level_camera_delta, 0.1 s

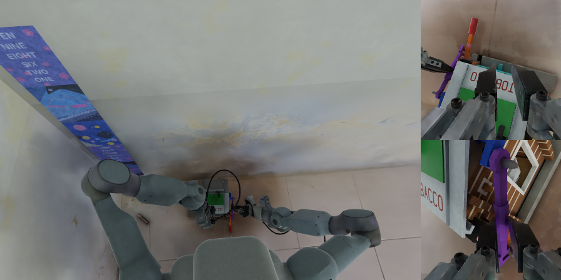R 113 1463 269, -69 67 27, 69 50 52, 13. L -10 1318 193, 22 97 -13, -95 18 -27, 15. Camera 1572, -1 91 41, 100 1 0

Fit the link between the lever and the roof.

R500501502506500500487 L500500500500500500501
